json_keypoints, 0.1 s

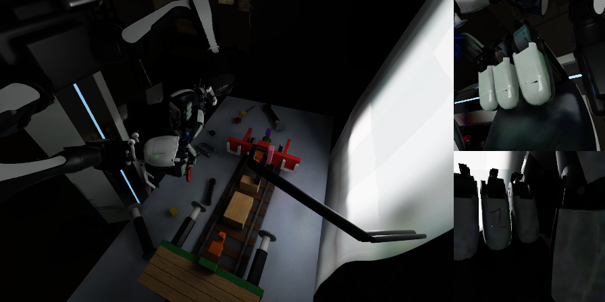R 310 -1 173, 9 80 -60, -87 -22 -43, 20, tips 40 91 66, 40 46 71, 23 74 8, 39 72 -5, 53 72 -17. L 265 67 217, 27 -59 -76, -78 -60 19, 22, tips 31 -97 71, 31 -48 73, 20 -74 9, 32 -73 -5, 47 -73 -20. Camera 619 -317 679, -32 60 -73, 88 47 0
{"right": {"points": [299.4, -96.6, 244.4, 327.8, 3.6, 181.5, 293.2, -5.2, 164.4], "thumb": [39.6, 90.6, 66.2], "index": [39.8, 45.6, 71.5], "middle": [23.3, 73.7, 8.2], "ring": [38.7, 71.8, -4.9], "little": [52.8, 72.4, -16.6]}, "left": {"points": [232.4, 137.6, 308.3, 248.3, 54.7, 220.5, 281.0, 79.8, 212.7], "thumb": [31.0, -96.9, 70.7], "index": [30.9, -48.0, 73.1], "middle": [19.5, -73.9, 8.9], "ring": [32.0, -72.9, -4.8], "little": [47.4, -72.7, -19.9]}}

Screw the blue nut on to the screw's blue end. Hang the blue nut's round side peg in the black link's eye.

{"right": {"points": [299.4, -96.5, 244.5, 319.2, 1.5, 177.5, 301.8, -2.9, 168.8], "ring": [38.6, 71.8, -5.0]}, "left": {"points": [238.6, 135.3, 305.9, 262.0, 58.4, 216.2, 277.5, 70.4, 212.2], "little": [47.3, -72.7, -19.9]}}
